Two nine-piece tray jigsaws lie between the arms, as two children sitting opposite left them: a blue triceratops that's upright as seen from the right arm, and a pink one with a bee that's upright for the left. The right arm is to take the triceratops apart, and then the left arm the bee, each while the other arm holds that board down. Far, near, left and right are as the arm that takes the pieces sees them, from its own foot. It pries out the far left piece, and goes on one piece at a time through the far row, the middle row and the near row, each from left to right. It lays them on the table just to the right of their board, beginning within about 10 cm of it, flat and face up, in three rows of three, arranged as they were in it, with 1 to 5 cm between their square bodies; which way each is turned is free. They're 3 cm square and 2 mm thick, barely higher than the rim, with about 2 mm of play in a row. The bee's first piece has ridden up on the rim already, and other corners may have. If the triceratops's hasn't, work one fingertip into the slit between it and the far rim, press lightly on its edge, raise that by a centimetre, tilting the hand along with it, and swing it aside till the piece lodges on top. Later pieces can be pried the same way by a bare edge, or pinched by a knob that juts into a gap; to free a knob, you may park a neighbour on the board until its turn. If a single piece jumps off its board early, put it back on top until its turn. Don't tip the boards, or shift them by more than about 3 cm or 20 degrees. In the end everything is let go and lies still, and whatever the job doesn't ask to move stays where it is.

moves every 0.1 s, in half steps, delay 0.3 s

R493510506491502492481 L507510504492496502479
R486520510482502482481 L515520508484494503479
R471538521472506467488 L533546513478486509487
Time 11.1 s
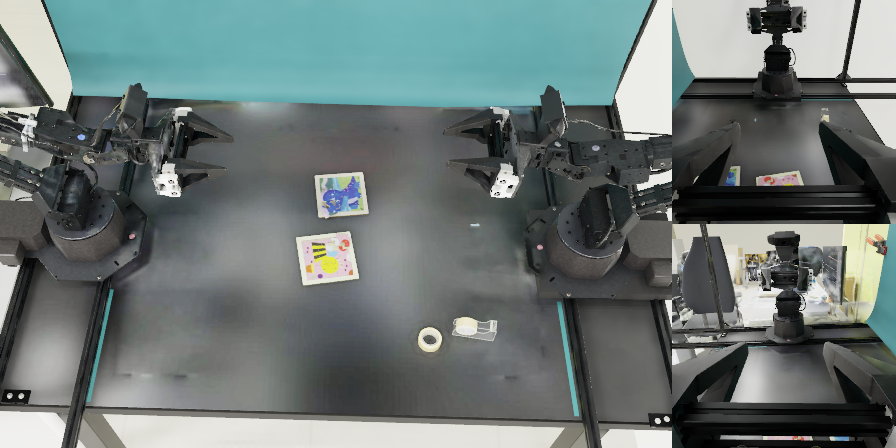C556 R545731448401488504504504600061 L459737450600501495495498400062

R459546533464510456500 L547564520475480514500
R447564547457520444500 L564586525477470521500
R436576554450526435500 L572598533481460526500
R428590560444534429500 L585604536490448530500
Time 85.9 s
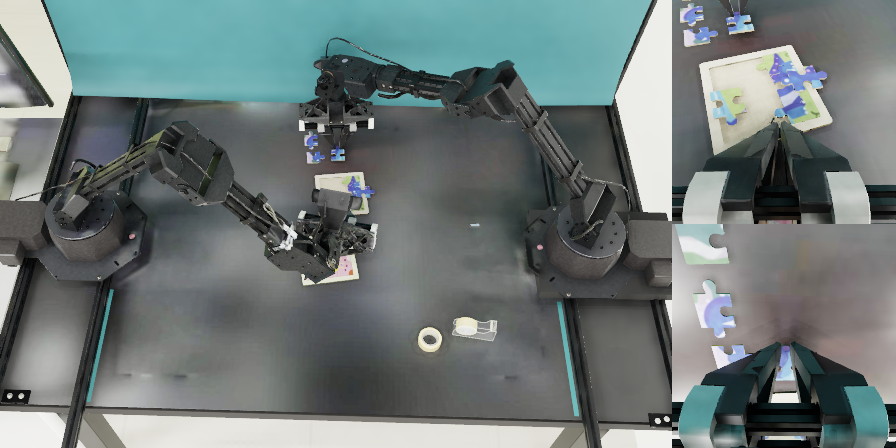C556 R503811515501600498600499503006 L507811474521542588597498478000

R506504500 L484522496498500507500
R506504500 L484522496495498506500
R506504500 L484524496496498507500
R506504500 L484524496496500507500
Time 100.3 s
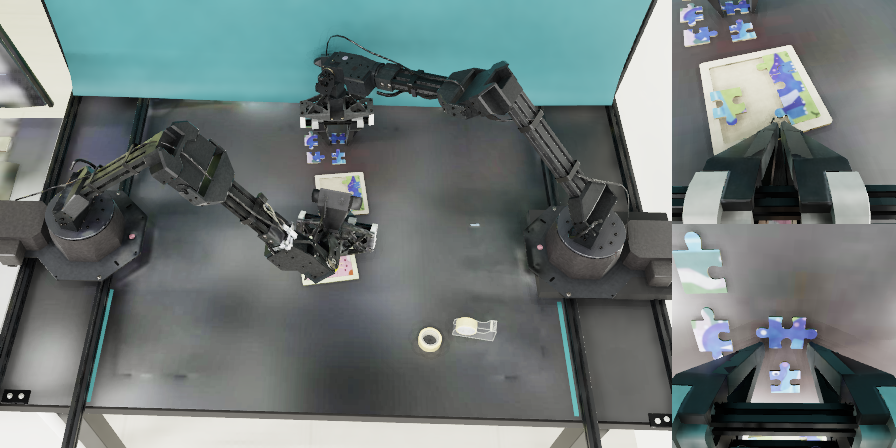C556 R503814519502600498600498503034 L507811474521542588597498477000

R475460391501392504508 L484524496496498507500
R475474378501390502500 L484524494495500506500
R476484382501390502500 L484522496498500507500
R479490392501392504500 L484524496496500507500
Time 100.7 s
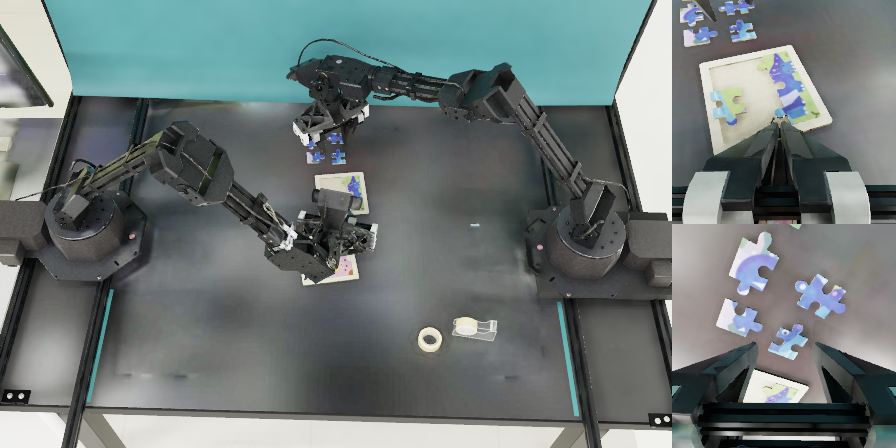C556 R500808508503600498582498558044 L507811474521542588597498477000

R486496417501402504500 L484522496496500507500
R493500440501412502500 L484524496496498507500
R503508466501448502500 L486522496495498506500
R509512481499480502500 L484524496496498507500
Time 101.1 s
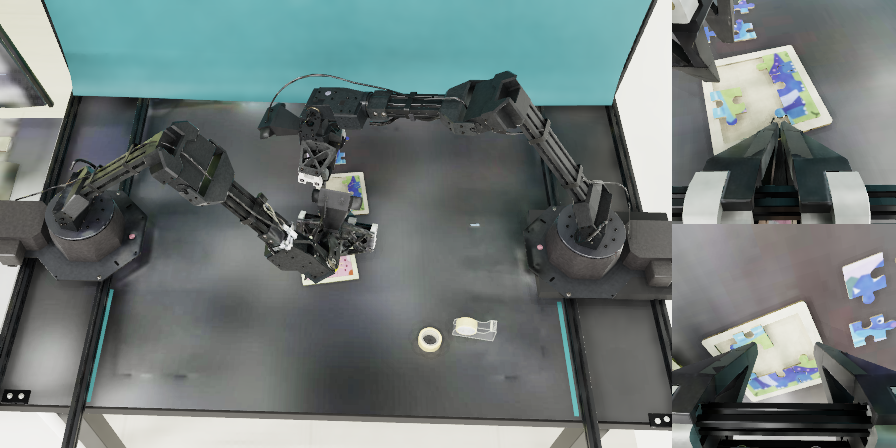C556 R497808488504600499524500597045 L507811474521542588597498477000

R507504494 L484524496496498507500
R504494499 L484524496495500506500
R502488501 L484522496498500507500
R504488501 L484524496496500507500
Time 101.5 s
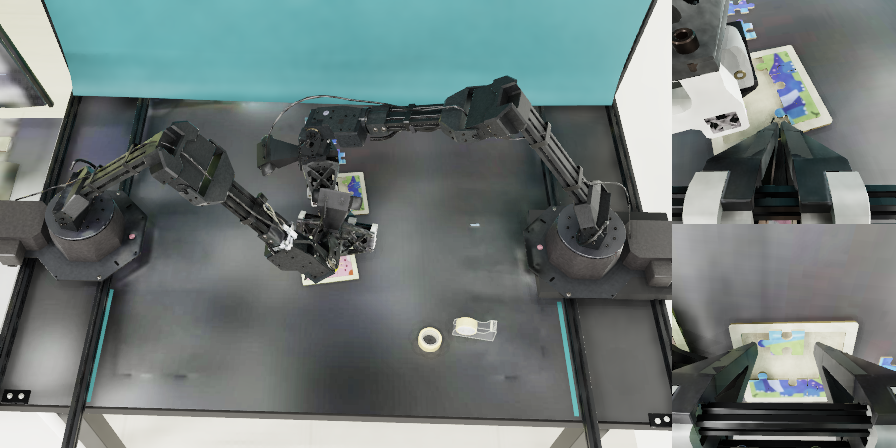C556 R497811481504600500494500600045 L507811474521542588597498477000

R502488501 L484522496496500507500
R502490501 L484524496496498507500
R501492502 L484524496496498507500
L484524496496498507500
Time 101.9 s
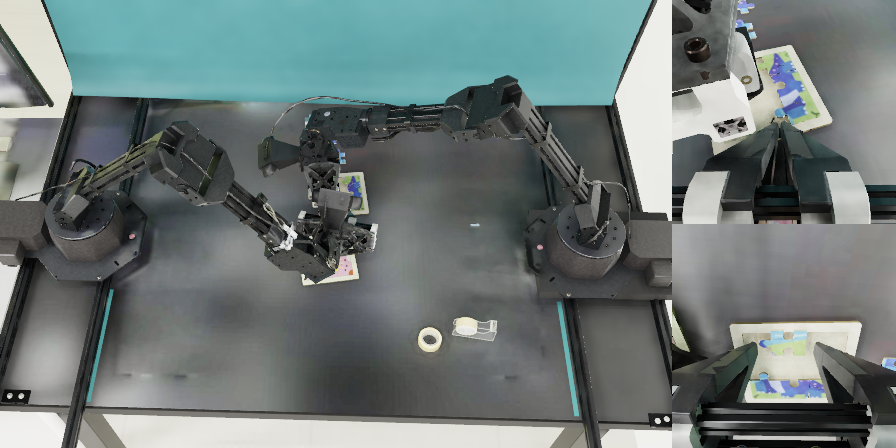C556 R497811481503600499493501600045 L507811474521542588597498477000

L484524496496498507500
L484524496496498507500
L484522496498500507500
L484522496498500507500
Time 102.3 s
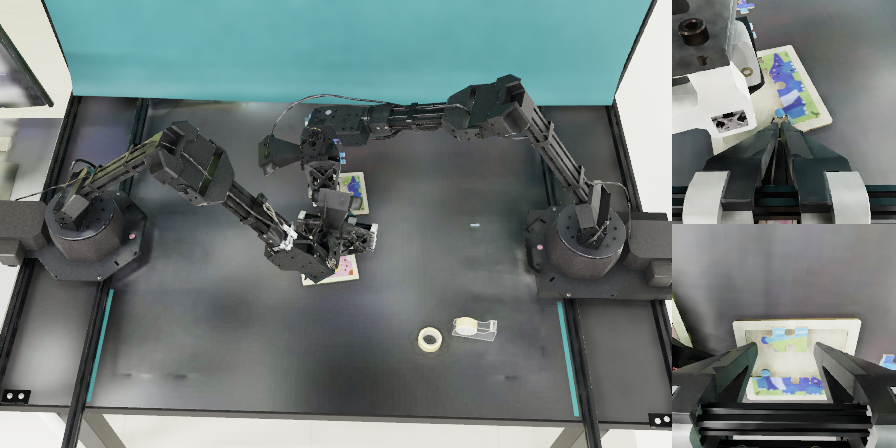C556 R497810481502600499494501600045 L507811474521542588597498477000

L484524496496498507500
L484522496496500507500
L484524494495500506500
L484524496496498507500
L486524496496500507500
L484524496496498507500
R501508496 L484524496496498507500
R500514494500496500500 L484524496496498507500
R502516493 L484524496496498507500
R502518493 L484524496496498507500
R501518496 L484524496496498507500
R501518496 L484524496496498507500
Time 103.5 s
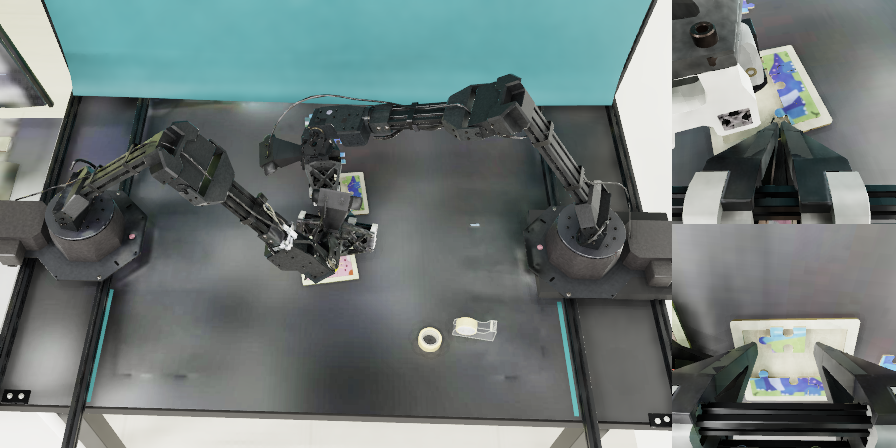C556 R497811481502600499493501600045 L507811474521542588597498477000

R501518496 L484524494495500506500
R503516495 L484522496498500507500
R503516495 L484522496496500507500
R503516495 L484522496496500507500
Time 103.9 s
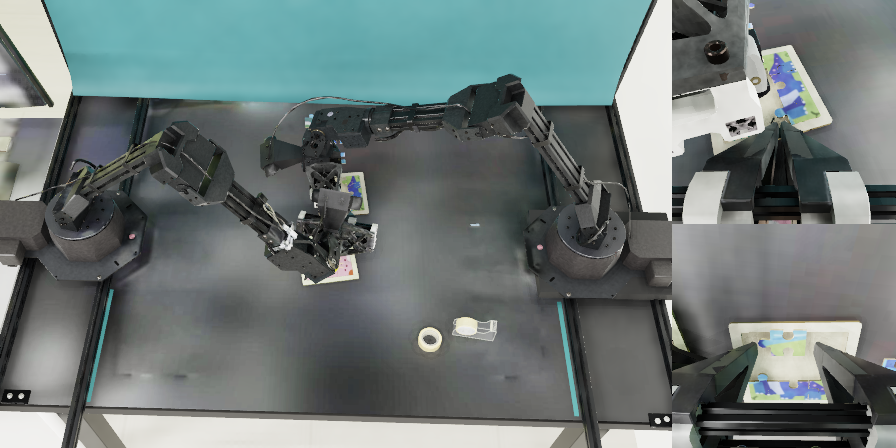C556 R497812481501600500493501600045 L507811474521542588597498477000

R503516495 L486522496495498506500
R503514495 L486524496495498506500
R503512495 L484522496495498506500
R501508496 L484524496496500507500
R501506496 L484524496496500507500
R501506496 L484522496495498506500
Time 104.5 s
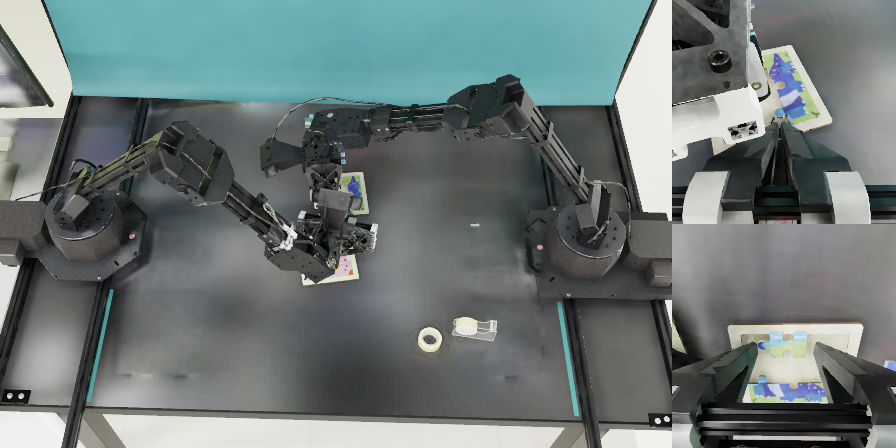C556 R497813481502600499493501600045 L507811474521542588597498477000

R501506496 L484522496495498506500
R501504496 L484522496496500507500
R501504496 L486522496498500507500
R501504496 L484524496496498507500
R501504496 L484522496495498506500
R501504496 L484522496498500507500
R501504496 L484522496498500507500
R501504498 L484522496496500507500
R501502496 L484522496496500507500
R498500492 L486522496495498506500
R500502494500500500495 L486522496495498506500
R498502494500498500495 L484522496495498506500
R498502494500498500493 L484524496496498507500
R498500494500500500495 L484524496496500507500
R500504494 L484522496498500507500
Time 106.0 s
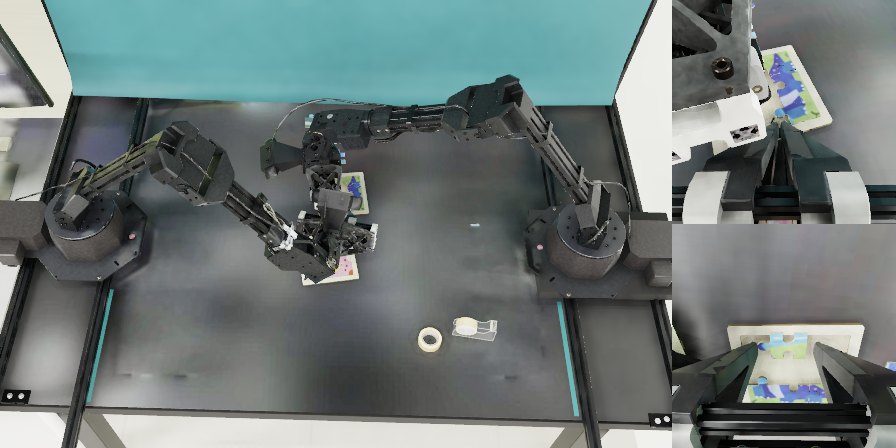C556 R497813481502600500492500600044 L507811474521542588597498477000

R502504493 L484524496496498507500
R503504495 L484522496495498506500
R501502496 L484524496496498507500
R501502496 L484524496496498507500
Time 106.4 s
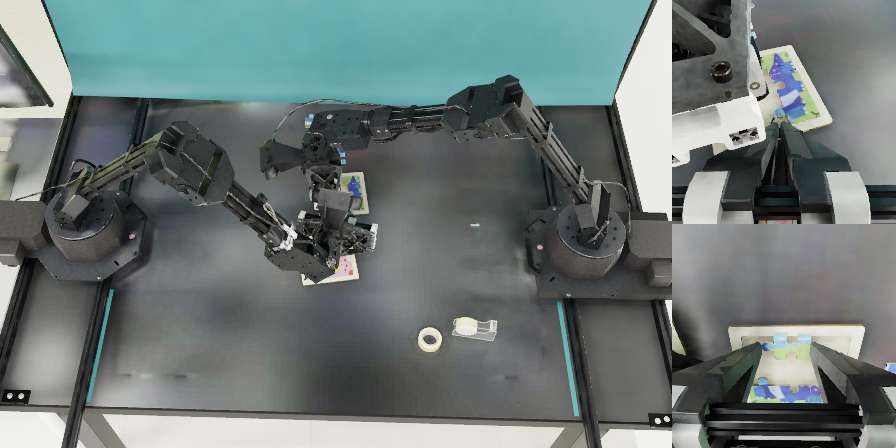C556 R497813481502600500492500600039 L507811474521542588597498477000

R501502496 L484522496498500507500
R501502496 L484522496498500507500
R501502496 L484524496496498507500
R501502496 L484522496496500507500
R501502496500500500462 L484522496498500507500
R501502496500500500462 L484524496496498507500
R499500496500500500464 L484522496495498506500
R501500496500500500464 L484522496498500507500
R499500496500500500464 L484522496498500507500
R499496496 L484522496496500507500
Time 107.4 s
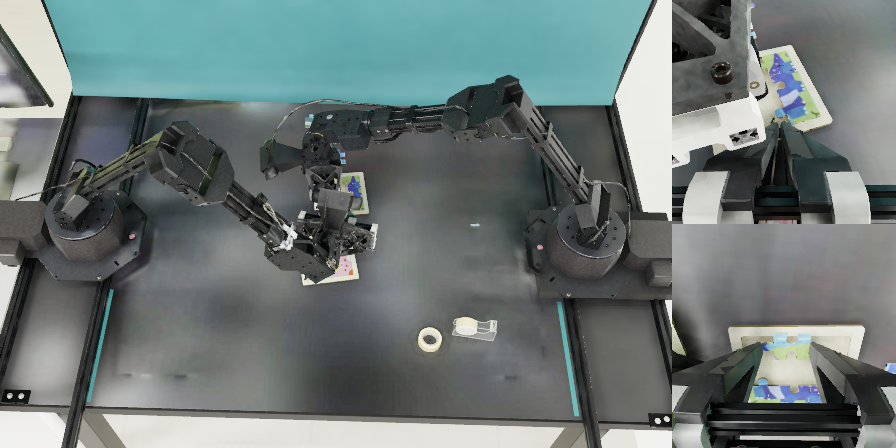C556 R497813481502600500492500600037 L507811474521542588597498477000

R497492497 L484522496496500507500
R499490496501500502490 L486522496495498506500
R498486499 L486524496495498506500
R495480497501500504490 L486522496497500505500
R493474498 L484524496496500507500
R496474499 L484524496496500507500
R494474500 L484522496496500507500
R494476500502500506490 L484522496495498506500
R494476502502500506490 L484522496495498506500
R495476504502502506490 L484522496496500507500
R495476504 L484522496496500507500
R493476506502502506490 L486522496495498506500
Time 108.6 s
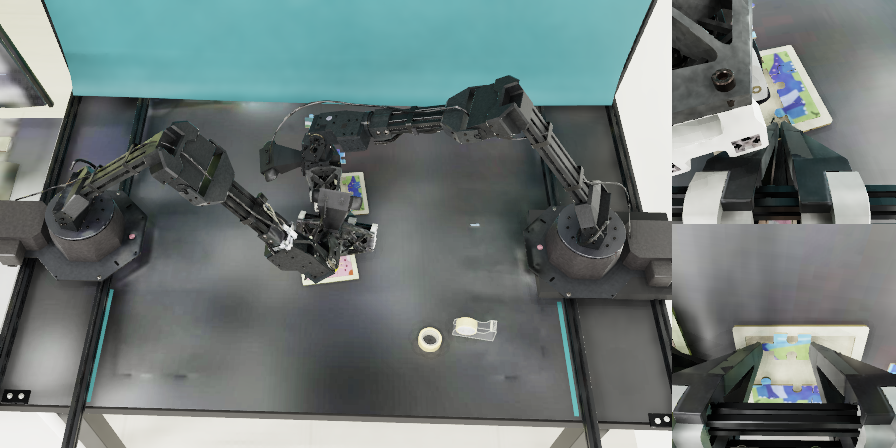C556 R497813480502600500491500600037 L507811474521542588597498477000

R494480508 L486524496495498506500
R498486509 L484524496496498507500
R498492509 L484524496496500507500
R499496504 L484524496496498507500
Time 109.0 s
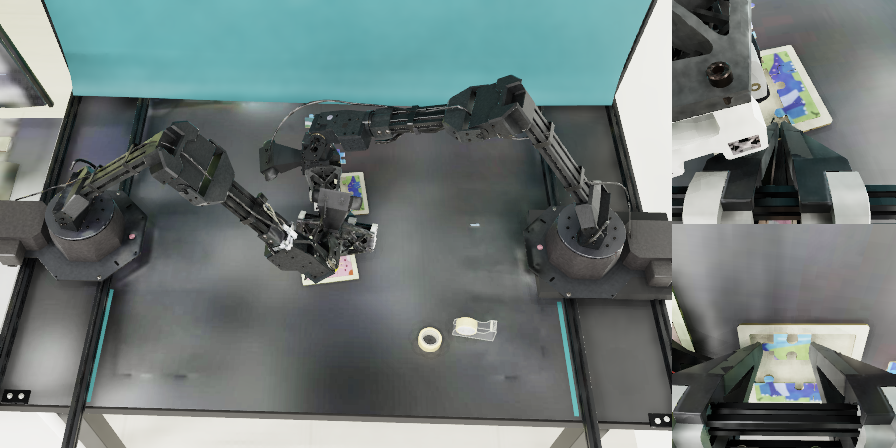C556 R497812480501600500491500600037 L507811474521542588597498477000

R499498504 L484524496496498507500
R499498504 L484524496496498507500
L484524496496498507500
L484522496498500507500
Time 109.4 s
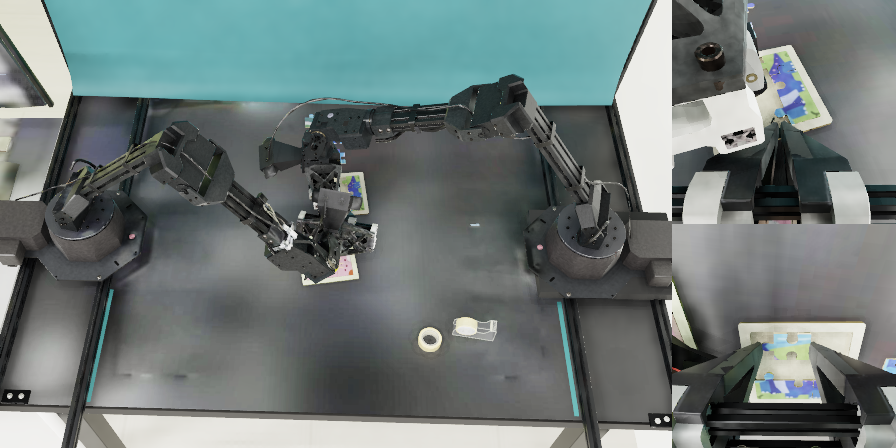C556 R496810480500600500491500600037 L507811474521542588597498477000

R499498504 L484524496496498507500
L484524496496498507500
L484524496496498507500
L484524496496498507500
L484524496496498507500
R502484522499470496490 L484524496498500507500
R504468543498440494490 L484522496498500507500
R513472590498416494490 L484524496496498507500
R519484624499406496490 L486524494495500506500
R529506656499400496490 L493514498496498507500
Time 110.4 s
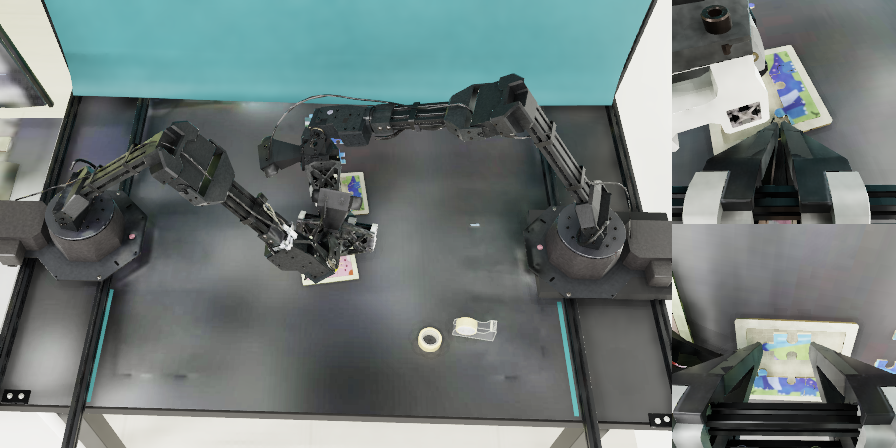C556 R496809481500600501486499599037 L507811474521542588597498478000

R534522669498398494490 L502504499496500507500
R533534663498398494490 L504498499497500505500
R529540652498400494490 L504494501
R524548612498408494490 L502486501
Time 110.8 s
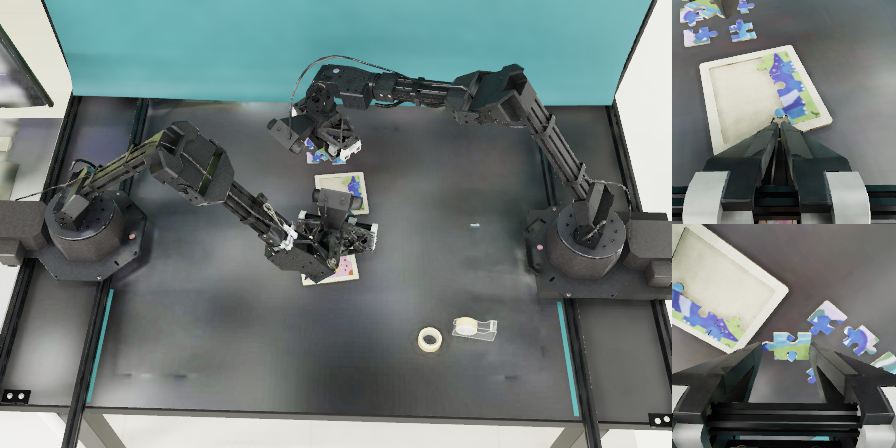C556 R498802505500600501427499568037 L507811474521543588597498478000

R518552576496416495490 L502478499
R511554532496448495490 L494472500
R509554502496478495490 L487464498498498499500
R505546488496492495490 L479470498
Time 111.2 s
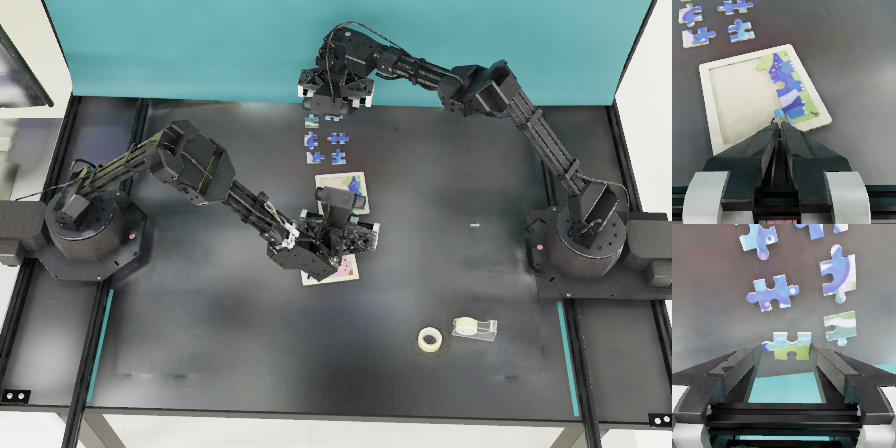C556 R503805531499600501401499513037 L508811474520544588597500477000

R504546486494494495490 L476480497
R506538486494496495490 L477492494
R506536484494496495490 L483498492
R504532484494496493490 L491494492
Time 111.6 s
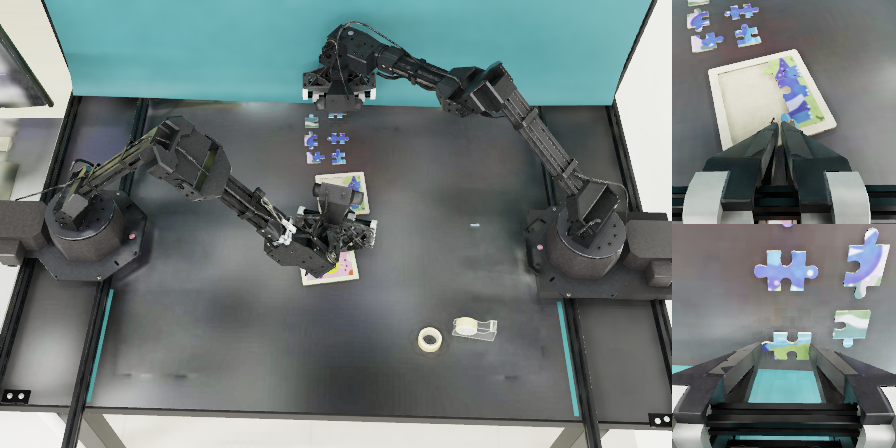C556 R504809535499600501400499498037 L506808474519545587598501478000

R504528484494496493490 L496490493
R504526486494498495490 L500488492
R501524487497498497490 L499488490
R503522489496498495490 L500488492
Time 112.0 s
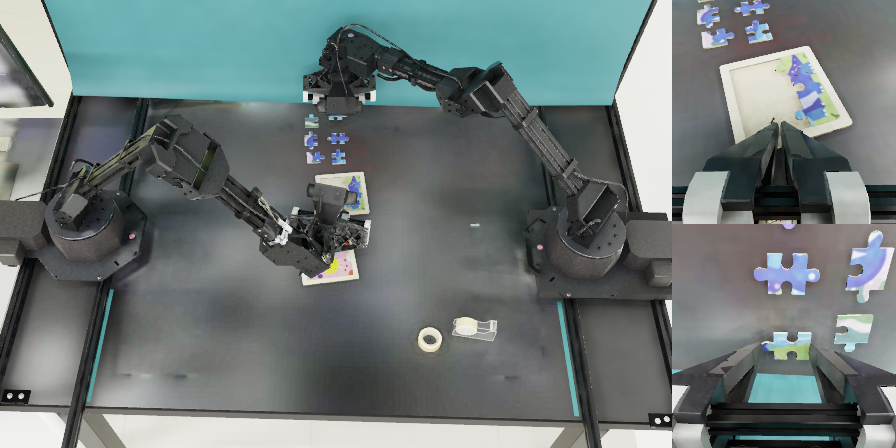C556 R504810535499600501400499498037 L503810475518545588598501479000

R504518491 L500488492
R500508492 L500490492
R497500497 L500492494
L501494496
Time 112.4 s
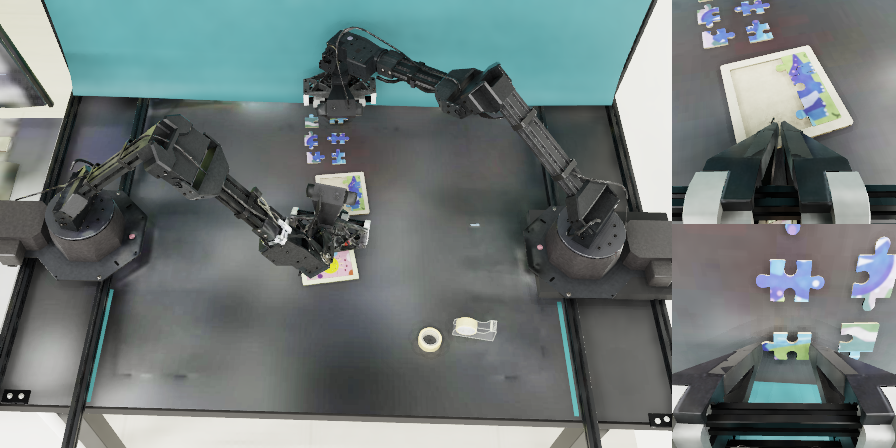C556 R505813534501600500400501498037 L503810475518545588598501479000

hold
hold
hold
hold
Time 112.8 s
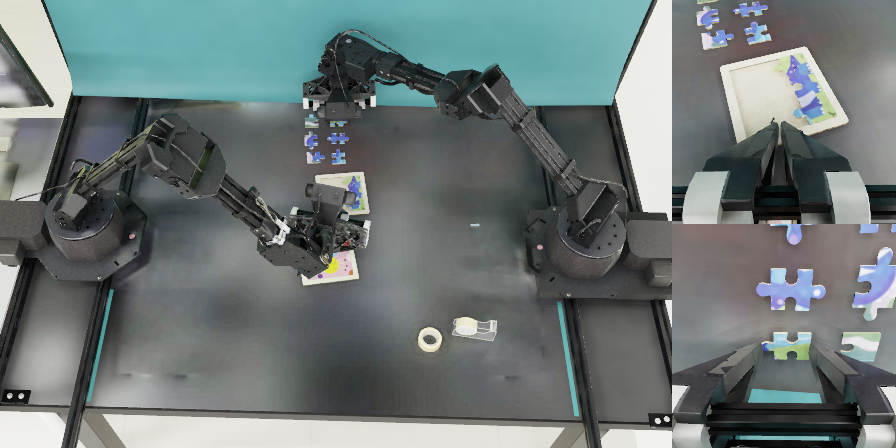C556 R504814533502600499400502497037 L503808474519545587598500478000

R500498500501500502514 L500504500
R500500500501500502508 L504508499
R496486501501500502506 L504512499
R496474499501500504500 L504516499
R496460478501530502500 L498524499
R495450456500560500500 L495530497
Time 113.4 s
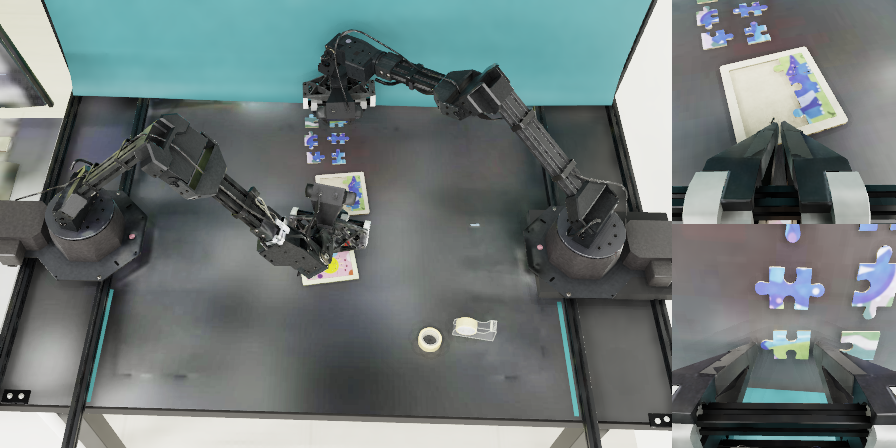C556 R504814534501600500400501497045 L503808473520545587598500478000

R496446406500584500468 L493538498
R497452366501592502468 L489542497
R498462336503600503480 L488536501
R502474318503604503500 L492528500
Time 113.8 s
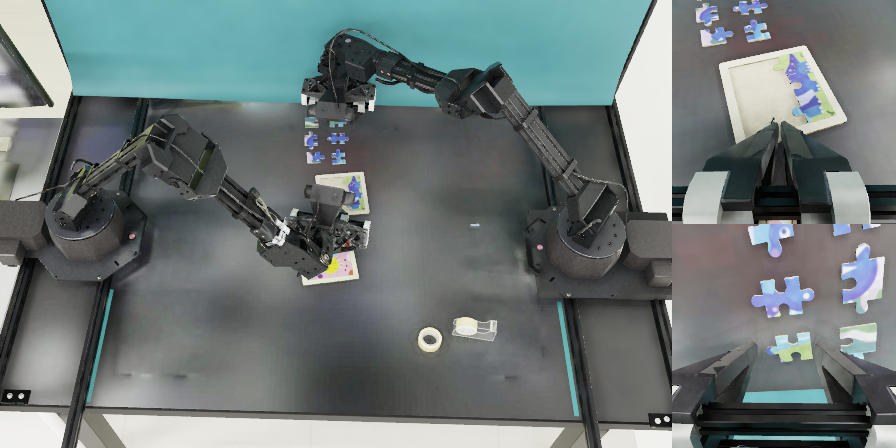C556 R505811529503600499403503522039 L503809473520545587598498479000

R506488326501602504500 L494526500502500506500
R508494340501600504500 L492526500502500506500
R509502381501594504500 L492526502500500506500
R509506414501586502500 L492526500
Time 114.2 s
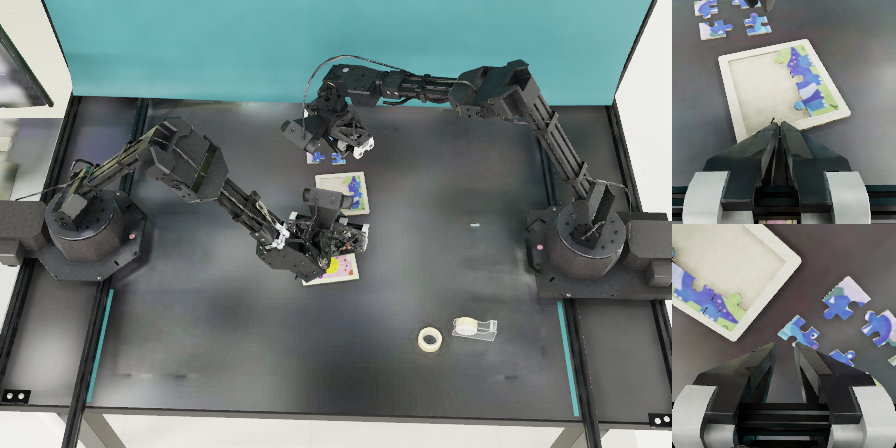C556 R505807504504600499430503571013 L503811473520545587598497479000

R509514454501552502500 L492522502
R512518476501522502500 L492522502
R508510491501506504500 L492522502
R504498499 L492522502
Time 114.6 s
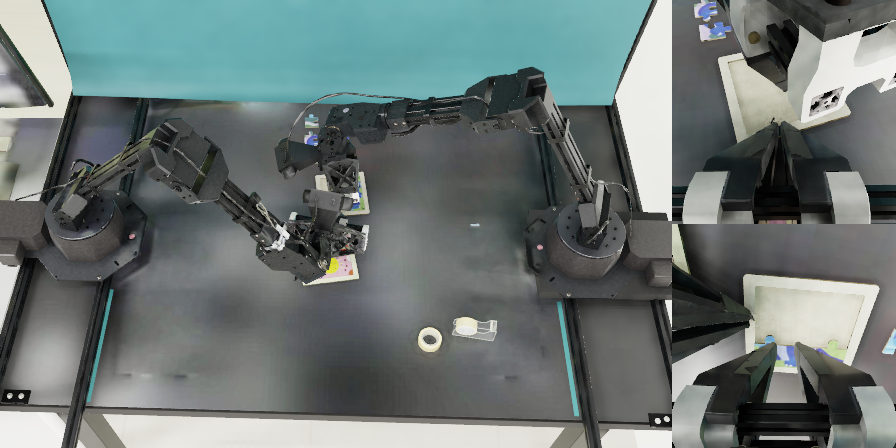C556 R505808480503600500482501598013 L503811473521543588598498478000

R502494499 L492522502
R502492499 L492522502
R502490499 L494522502
R502490499 L492522502
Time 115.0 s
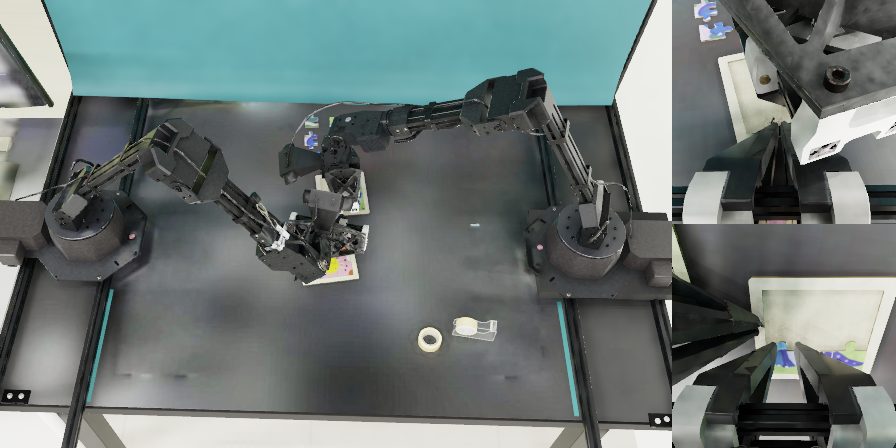C556 R507811477503600500491501600013 L503811473521543588597498478000

R500494500 L492522502
R500496500 L492522502
L492522502
L492522502
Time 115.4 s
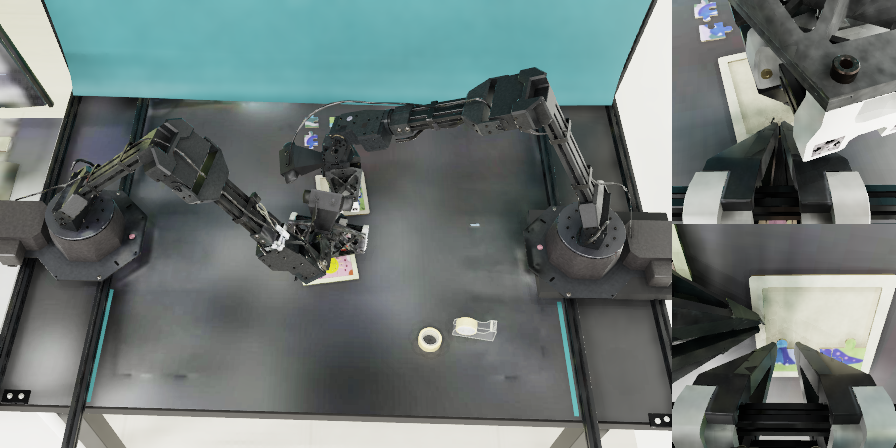C556 R507810477503600500492500600013 L503811473521543588597498478000

L492522502
L492522500
L492522502
R501506498500498500500 L492522502
R501514496 L492522502
R500518494 L492522502
R502518493 L492522502
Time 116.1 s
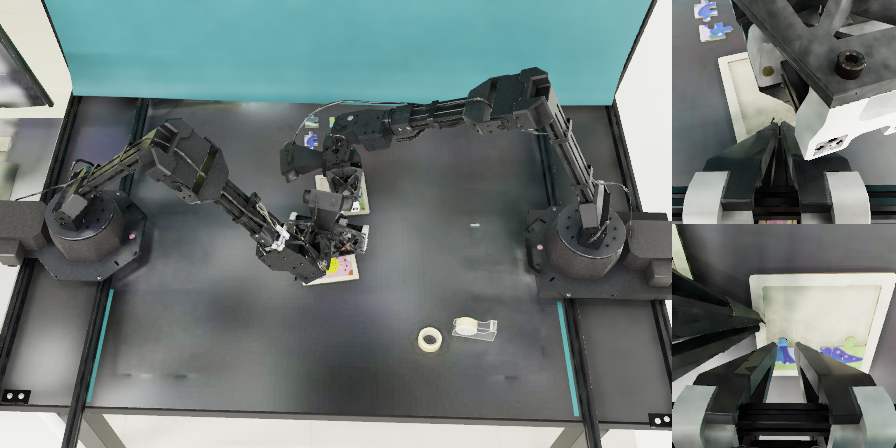C556 R507810477502600500492500600013 L503811473521543588597498478000

R503518495 L492522502
R504518499 L492522502
R504516499 L492522502
R504516499 L492522502
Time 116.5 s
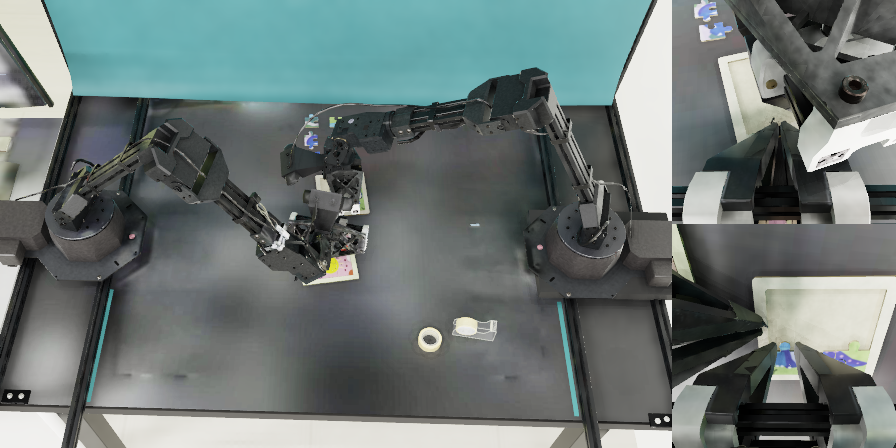C556 R507811477501600500491500600013 L503811473521543588597498478000

R504516499 L492522502
R504514499 L492522502
R504514499 L492522502
R504514499 L492522502
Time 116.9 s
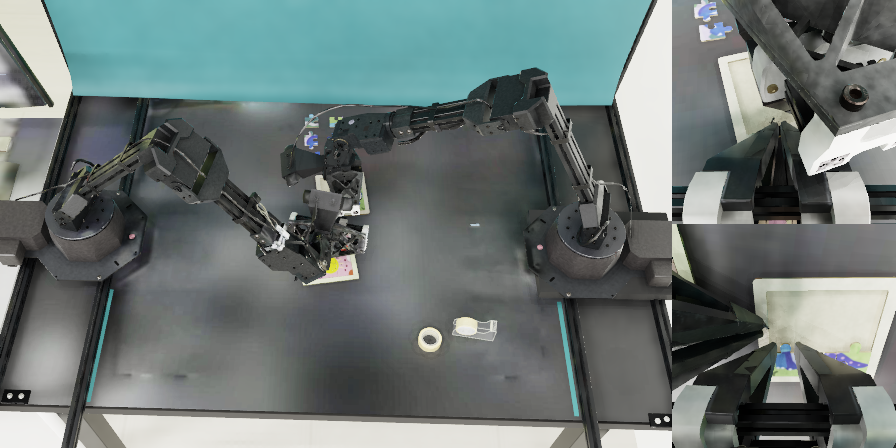C556 R507812477501600500491500600013 L503811473521543588597498478000

R504510499 L492522502
R502506499 L494522500
L492522502
L492522502
L492522502
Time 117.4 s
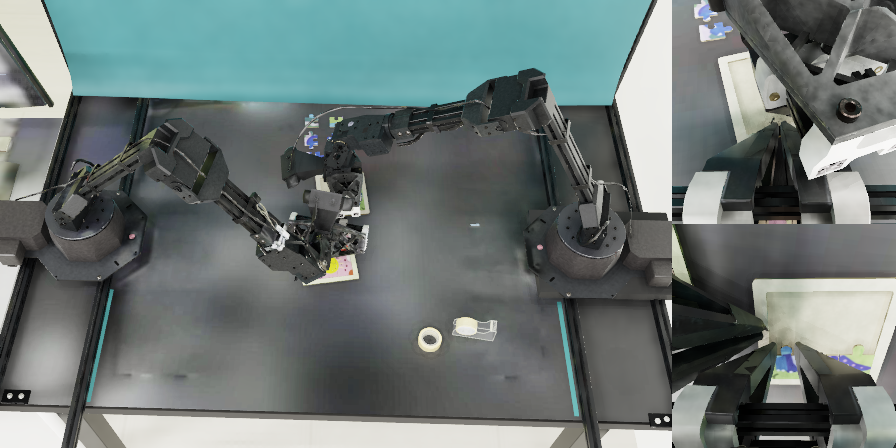C556 R507813476502600500491500600013 L503811473521543588597498478000

L492522502
L492522502
L492522502
L492522502
R502500501499498498500 L492522502
R506498500 L492522502
R506500500 L492522502
R504502501499500496500 L492522502
R506502500499500496487 L492522502
R504502501499500498487 L492522502
R504502499498500499494 L492522502
R504502499498500499494 L492522502
R504502499499500498494 L492522502
